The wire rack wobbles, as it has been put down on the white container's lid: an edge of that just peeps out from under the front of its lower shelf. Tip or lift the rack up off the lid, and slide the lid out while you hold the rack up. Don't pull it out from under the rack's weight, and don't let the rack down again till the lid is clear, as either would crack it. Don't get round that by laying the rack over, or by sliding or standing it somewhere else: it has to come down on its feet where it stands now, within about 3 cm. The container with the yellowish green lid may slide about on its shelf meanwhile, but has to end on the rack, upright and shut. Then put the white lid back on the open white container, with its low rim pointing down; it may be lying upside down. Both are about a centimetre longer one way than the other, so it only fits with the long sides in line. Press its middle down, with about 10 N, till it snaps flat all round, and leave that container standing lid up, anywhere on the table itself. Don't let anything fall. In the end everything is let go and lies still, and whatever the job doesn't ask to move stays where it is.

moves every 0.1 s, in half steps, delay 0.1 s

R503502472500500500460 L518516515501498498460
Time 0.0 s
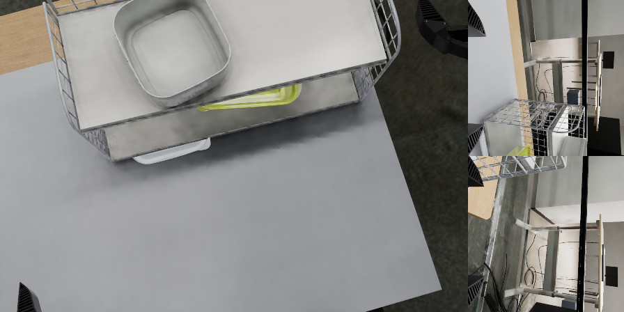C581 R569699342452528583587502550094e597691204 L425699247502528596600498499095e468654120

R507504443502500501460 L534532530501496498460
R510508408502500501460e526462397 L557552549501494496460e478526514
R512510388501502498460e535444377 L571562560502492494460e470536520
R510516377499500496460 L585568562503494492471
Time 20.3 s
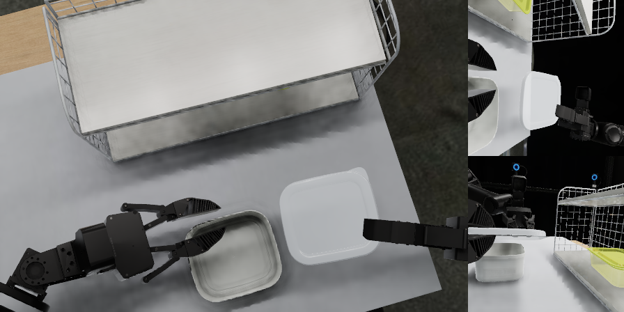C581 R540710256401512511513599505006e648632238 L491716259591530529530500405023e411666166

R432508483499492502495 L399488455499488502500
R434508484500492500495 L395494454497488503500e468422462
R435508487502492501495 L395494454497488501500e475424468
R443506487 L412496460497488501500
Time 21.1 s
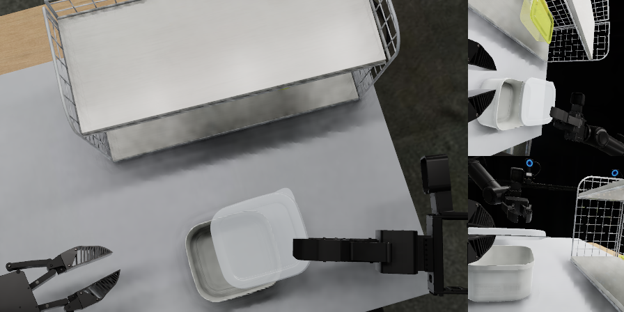C581 R521713251401512504512599507006e644650231 L462712246586531540542500409023e401643158

Le504506495
hold
hold
hold
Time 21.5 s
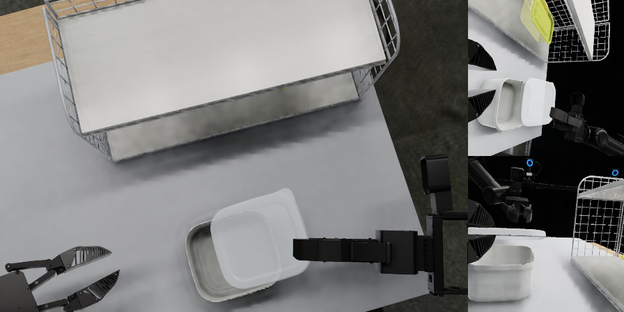C581 R520713251401512503512599507006e644651230 L462712246586531540542500409023e401643157

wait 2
R489502494
R480506491
R467510485
R460514480497498501495
R462516481
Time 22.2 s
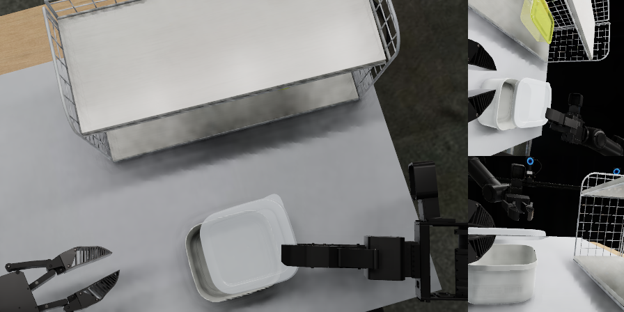C581 R514715248401512503512599506006e642655228 L462712246586531540542500409023e401643157

R468518487
R484520492
R495520496
R500516500
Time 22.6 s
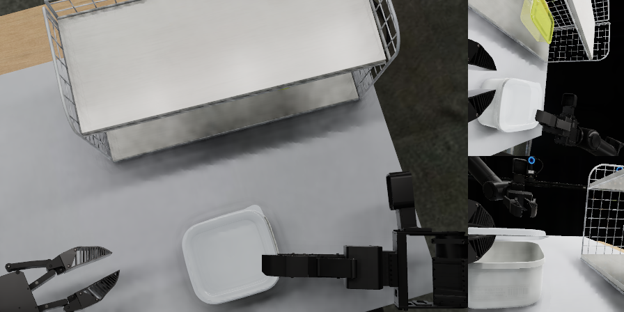C581 R511719246401512503512599506006e639661226 L462712246586531540542500409023e401643157

R500512500
R500506500
R502504501
hold
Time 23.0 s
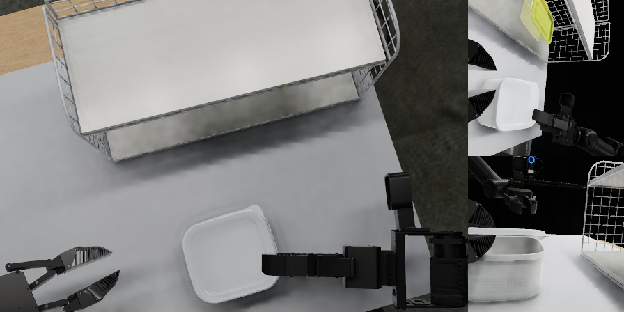C581 R510720246401511503511599506006e638662225 L462712246586531540542500409023e401643157

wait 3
R501502498500500500514
R501502498499500502509
R500500500499500502507
hold
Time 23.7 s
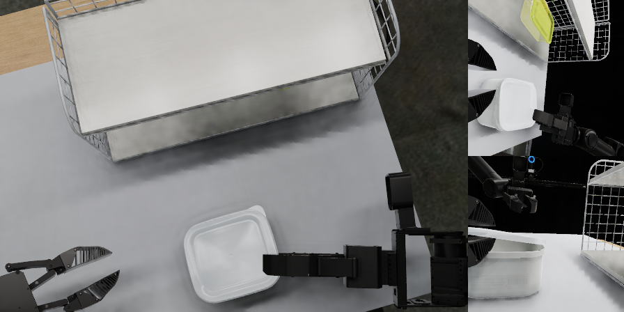C581 R511721246401511503511599506013e638662225 L462712246586531540542500409023e401643157

hold
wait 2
R510500501
R521500501
R534502501
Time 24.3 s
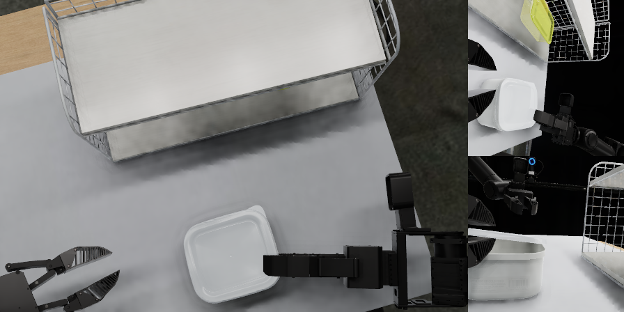C581 R512720246401510502510599506013e639661226 L462712246586531540542500409023e401643157

R542502501
R544496500500500494500
R542492499498500489500
R515472501496500473500
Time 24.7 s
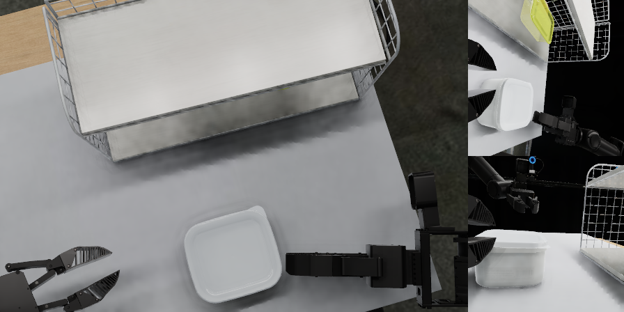C581 R521720246401514502514599505013e643654228 L462712246586531540542500409023e401643157

R489456501495502458500
R451456502495500471500
R425478502496500486500
R414496511498502493500
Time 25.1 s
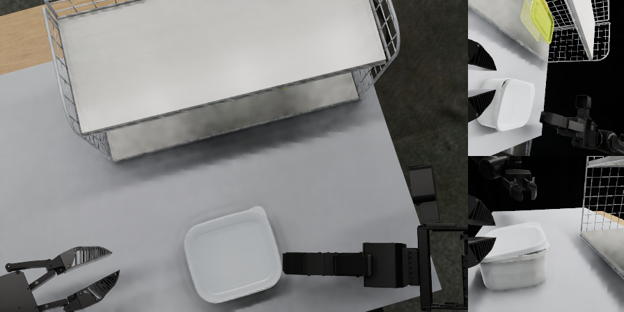C581 R513716247407537502537593501013e643651231 L462712246586531540542500409023e401643157

R414500511497500495500
R416508512497500495500
R417510514498502493500
R447512507
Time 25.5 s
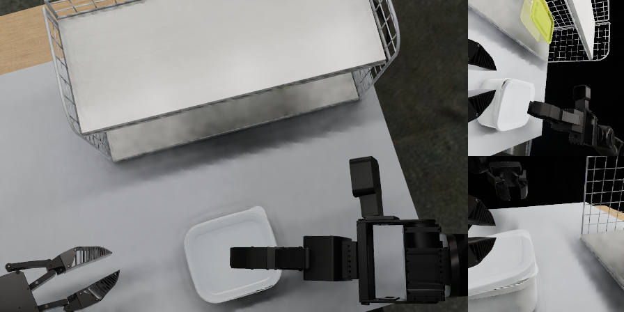C581 R496717249409542502542591499013e634667227 L462712246586531540542500409023e401643157

R476514502
R497516501
R500506500
hold
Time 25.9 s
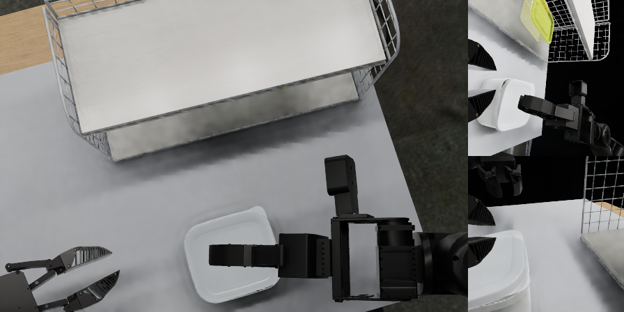C581 R493719249409542502542591499013e629673227 L462712246586531540542500409023e401643157

hold
R499508497
R499516497
R499518497
R501514498
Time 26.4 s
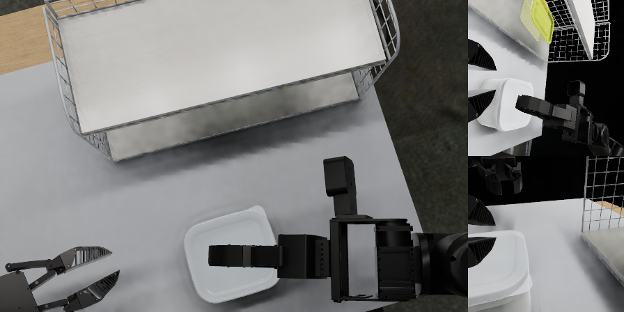C581 R493720249409541503541591499013e629673226 L462712246586531540542500409023e401643157

R501512498
R503514499
R503514499
R504514499
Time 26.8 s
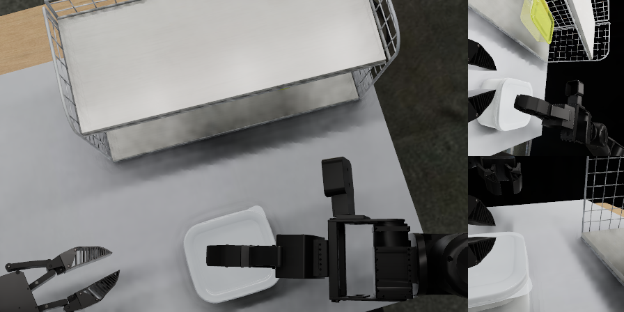C581 R492721249409541503541591499013e628674226 L462712246586531540542500409023e401643157

R505512497
R503510499
R503512499
R503512499
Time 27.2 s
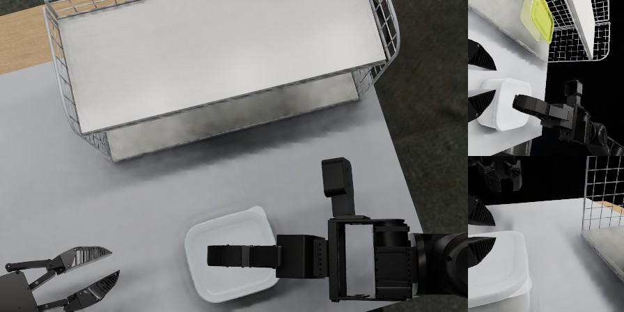C581 R492722249409541503541591499013e628674226 L462712246586531540542500409023e401643157

R504512499
R504512499
R505514497
R505514497
R504514499
R504514499
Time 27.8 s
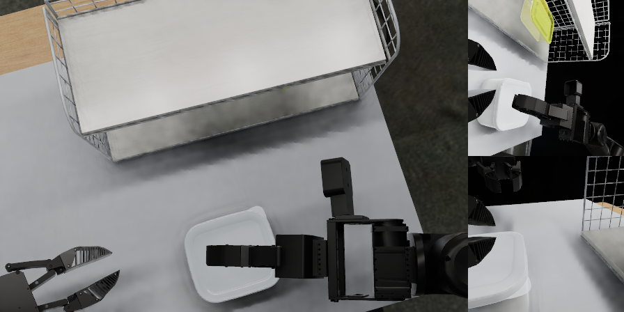C581 R492722249408540503540592499013e628674226 L462712246586531540542500409023e401643157

R506514500
R507514498
R507514498
R507514498
R507514498
R507498498
R506482500
R524460498
R540440501
R572450499
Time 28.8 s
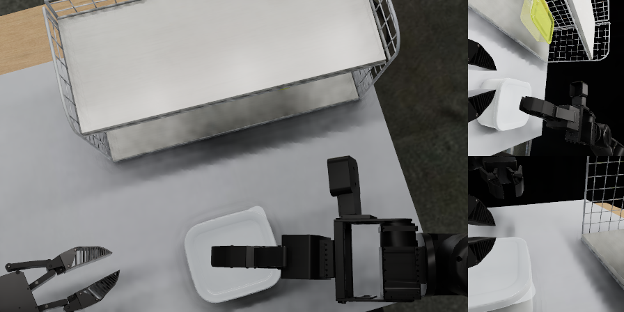C581 R497715249409542502542591499013e633667227 L462712246586531540542500409023e401643157

R596462498
R592476497
R573480495
R538490494
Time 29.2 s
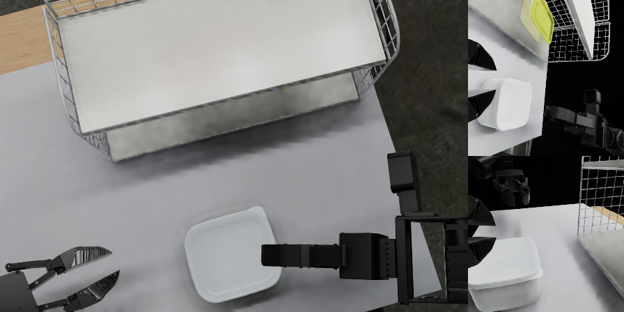C581 R514709249409541503541591499013e644650231 L462712246586531540542500409023e401643157

R512498496
hold
hold
hold
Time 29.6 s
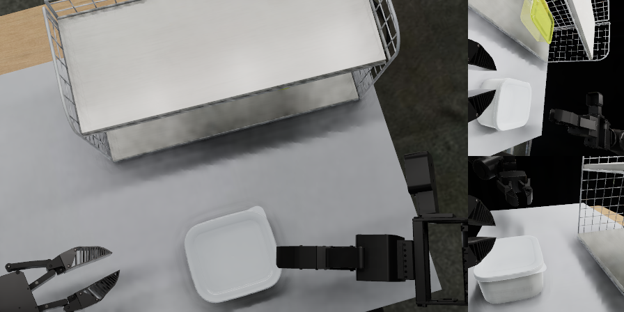C581 R515708248409542502542591499013e646644233 L462712246586531540542500409023e401643157

hold
hold
hold
hold
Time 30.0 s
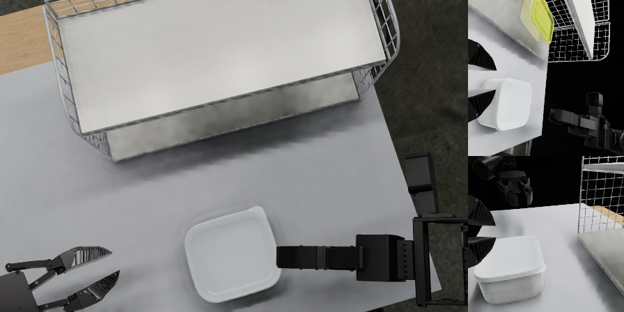C581 R515708248409542502542591499013e646644233 L462712246586531540542500409023e401643157

hold
hold
hold
hold
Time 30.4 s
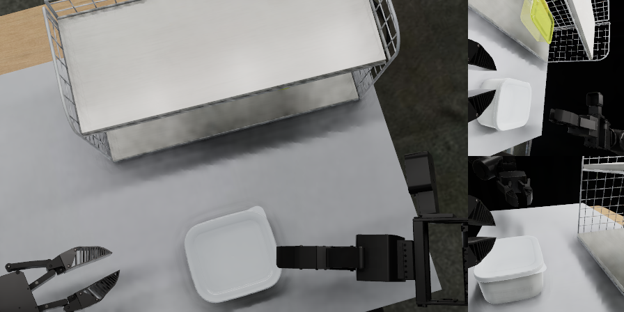C581 R515708248409542502542591499013e646644233 L462712246586531540542500409023e401643157

hold
hold
hold
hold
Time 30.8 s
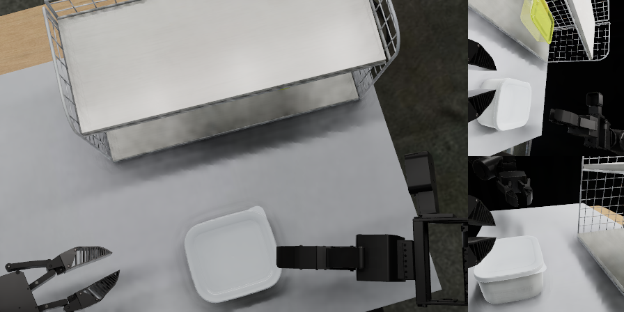C581 R515708248409542502542591499013e646644233 L462712246586531540542500409023e401643157

done
